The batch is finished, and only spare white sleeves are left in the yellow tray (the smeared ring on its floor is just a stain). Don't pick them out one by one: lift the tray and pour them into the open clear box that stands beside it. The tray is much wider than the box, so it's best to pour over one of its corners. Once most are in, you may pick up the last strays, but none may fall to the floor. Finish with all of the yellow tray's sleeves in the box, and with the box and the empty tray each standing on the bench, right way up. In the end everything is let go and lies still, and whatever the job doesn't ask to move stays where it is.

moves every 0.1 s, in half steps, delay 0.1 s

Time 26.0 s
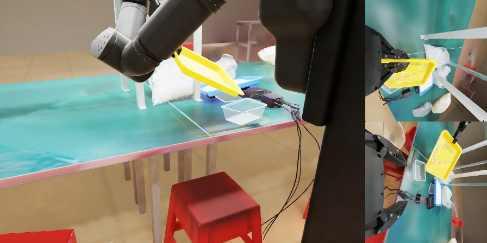C522 R619560509446558561576503565108e668514386 L494541527514573567593467517011e469527417

L505498508500504504490
L504498507500504504490e492488505
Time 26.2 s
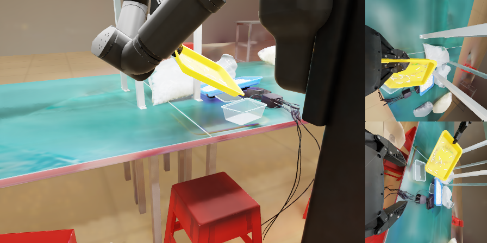C522 R619560509446558561576503565108e668514386 L494541528514572568593467516011e469527418

L506496506500502504490e492488505
L500498504499502506490
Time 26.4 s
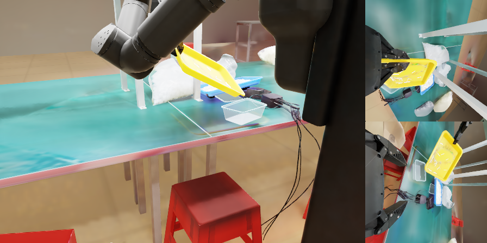C522 R619560509446558561576503565108e668514386 L495541529514572568594468514011e469526419

L503498505500502504490
L504498507500502504490
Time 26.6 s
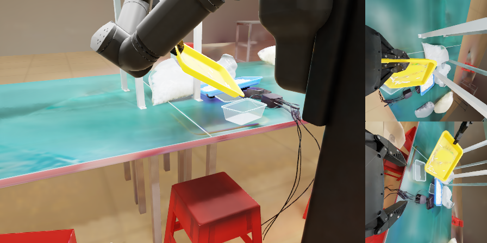C522 R619560509446558561576503565108e668514386 L495540529513572568594470514011e468525419

L506498506500504504490
L507494507500504504490
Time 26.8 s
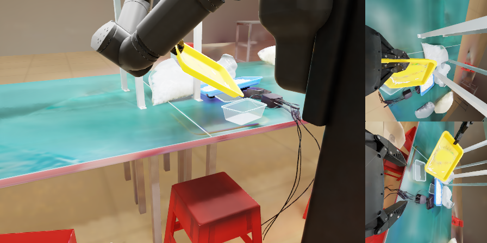C522 R619560509446558561576503565108e668514386 L496540530513572568595471513011e468525420

L505494508500502504490
L509492511502504506490
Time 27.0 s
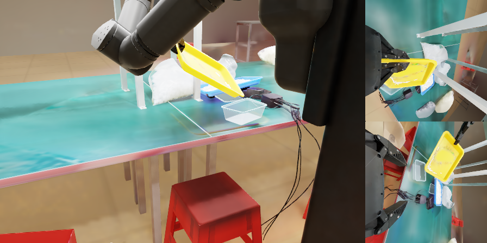C522 R619560509446558561576503565108e668514386 L497539530513572568595472511011e468524421

L510492512501506509490
L512486516501508509490
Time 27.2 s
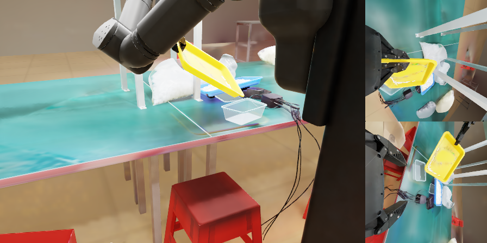C522 R619560509446558561576503565108e668514386 L498537532513572568596475509011e468523423

L516484518502510511490
L521478522504512514490
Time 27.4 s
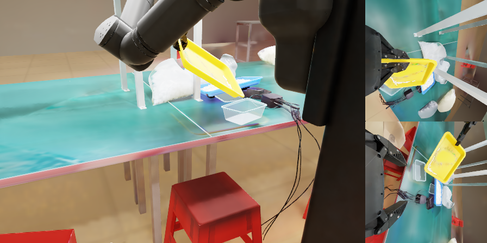C522 R619560509446558561576503565108e668514386 L499536533513572568597477506011e469522425

L528476522504514514490e495468529
L531472516508512516490e492474517
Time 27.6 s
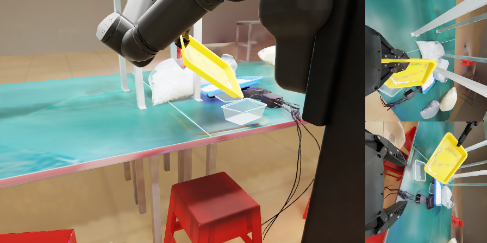C522 R619560509446558561576503565108e668514386 L503533535513571569598482499011e469519429

L524472508511510517490
L525476487519510514490
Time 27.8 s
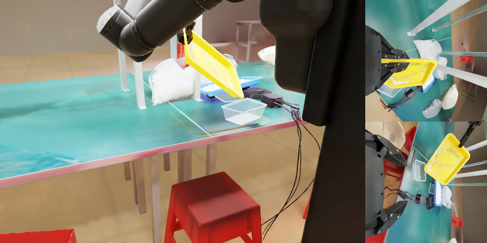C522 R619560509446558561576503565108e668514386 L505530536511569571599488496011e468517429

L524480470525508513490
L521492458525506510490
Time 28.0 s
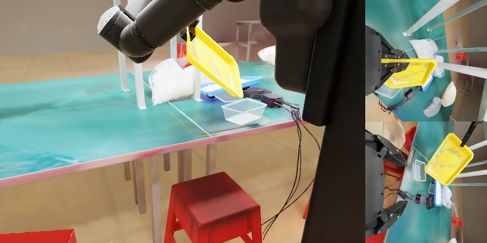C522 R619560509446558561576503565108e668514386 L507527535511564576599493492011e468519428

L519496455527506509490e491542420
L518498462527510509490e489532424
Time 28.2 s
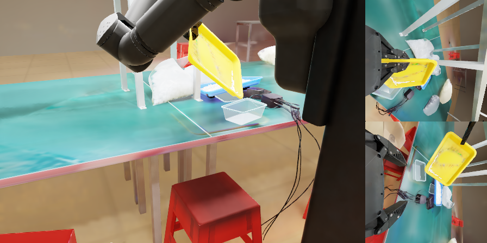C522 R619560509446558561576503565108e668514386 L510526531511557582599497489011e468523421

L519498471524514511490
L527492490519520514490
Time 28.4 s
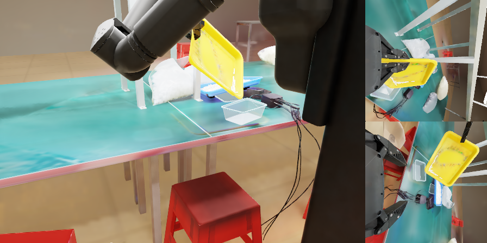C522 R619560509446558561576503565108e668514386 L512525528513549586599502484011e466526414

L533486503516522518490
L538482507516524518490
